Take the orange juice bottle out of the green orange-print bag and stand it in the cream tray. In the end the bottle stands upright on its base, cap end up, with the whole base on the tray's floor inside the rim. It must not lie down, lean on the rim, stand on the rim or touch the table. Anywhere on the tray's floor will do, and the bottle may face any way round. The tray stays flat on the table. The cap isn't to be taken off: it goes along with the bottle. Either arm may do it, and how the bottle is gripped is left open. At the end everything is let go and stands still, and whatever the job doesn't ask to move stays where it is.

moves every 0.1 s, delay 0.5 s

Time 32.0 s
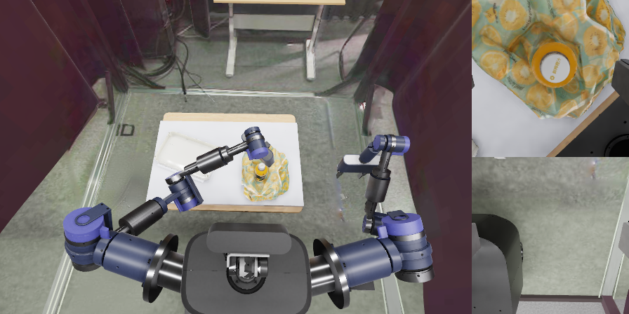C563 R621802380499600502600501500089e629787321 L523793399518597517567500426090e437754354

L505541497500499499500e488508500
L503540498e486505503
L499536501
L500529500
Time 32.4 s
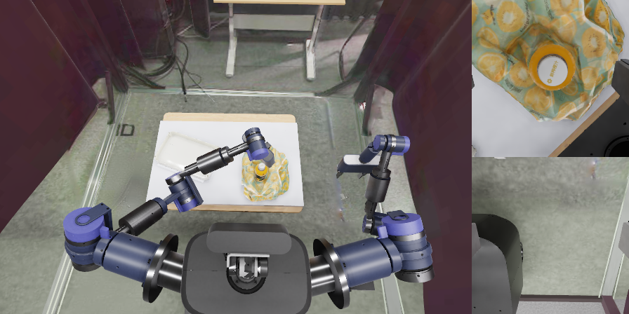C563 R621802380499600502600501500089e629787321 L524795398518597517567500426090e437755354

L500524499
L500517500e494498505
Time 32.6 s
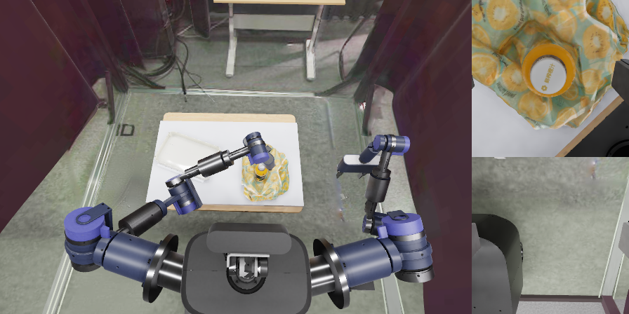C563 R621802380499600502600501500089e629787321 L525802397519597517567500426090e435757353

L499513500e493495508
L498506502
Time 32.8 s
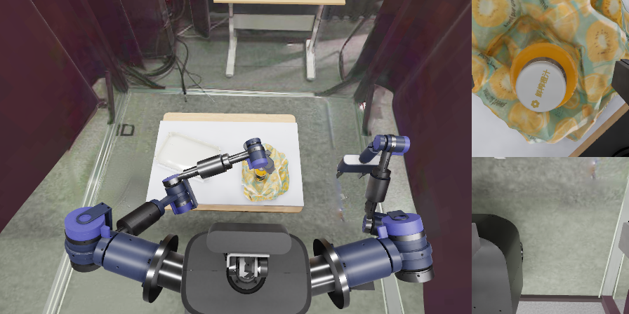C563 R621802380499600502600501500089e629787321 L525810397519597517567500426090e433759353

hold
hold
